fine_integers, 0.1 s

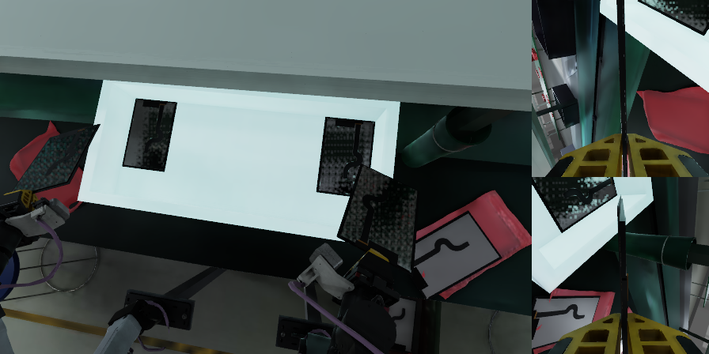R 272 -284 309, 73 -27 -63, 59 -24 78, 3. L 296 403 321, 73 30 -61, -58 -20 -79, 3. Camera 331 -149 840, 11 13 -99, 12 -99 -12
27195,-28401,30891,19329,13176,6417,323,29584,40343,32084,-18870,13131,-6109,311

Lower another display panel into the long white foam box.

28219,-25092,29722,19301,13753,6250,0,30037,36094,30140,-19126,14197,-6503,0
